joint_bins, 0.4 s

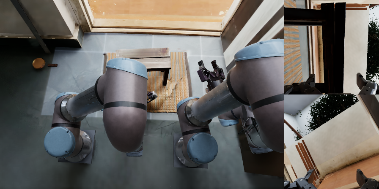R joints 11 -80 148 -35 -7 -5, 416 -342 343, 96 29 6, 28 -84 -46, 87. L joints 2 -49 137 -89 8 -88, 406 -38 185, 99 -12 0, 0 -1 100, 87. Camera -49 -50 1170, 32 2 -95, 4 -100 0

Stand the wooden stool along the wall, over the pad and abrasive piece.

128 128 128 128 128 128 255 139 129 119 137 131 128 255
